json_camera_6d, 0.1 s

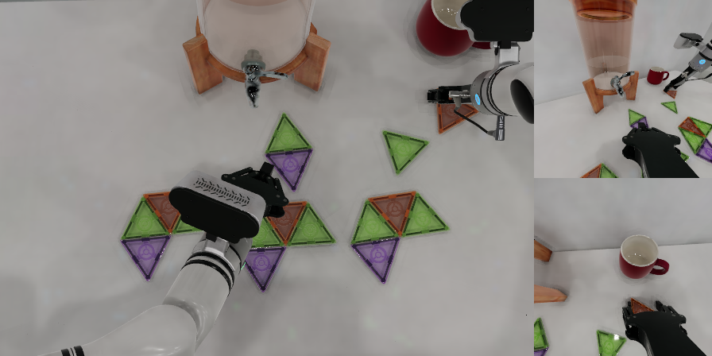R 281 -119 968, 0 -9 100, 100 0 0, 62. L -1 -9 883, 30 -55 78, 92 37 -9, 0. Camera 928, 0 -26 -97
{"right": {"position": [0.281, -0.119, 0.968], "rotation": [0.004, -0.996, -0.085, 1.000, 0.004, 0.001], "gripper": 0.062}, "left": {"position": [-0.001, -0.009, 0.883], "rotation": [0.238, -0.748, -0.619, 0.924, 0.372, -0.094], "gripper": 0.000}}

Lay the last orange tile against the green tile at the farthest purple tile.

{"right": {"position": [0.282, -0.113, 0.973], "rotation": [-0.002, -0.996, -0.087, 1.000, -0.002, 0.003], "gripper": 0.062}, "left": {"position": [-0.001, -0.009, 0.883], "rotation": [0.238, -0.748, -0.620, 0.923, 0.372, -0.094], "gripper": 0.000}}
